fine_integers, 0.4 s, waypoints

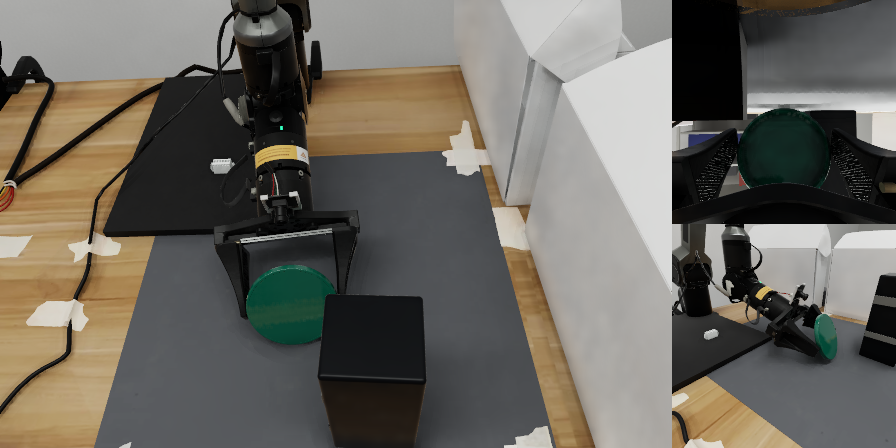R 381 45 35, 92 11 -37, -11 99 1, 86. Camera 628 121 447, -63 -7 -77, -2 100 -7
38114,4512,3492,-1055,19497,825,8579

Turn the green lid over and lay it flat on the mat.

35734,4399,1996,-1217,20308,800,8438
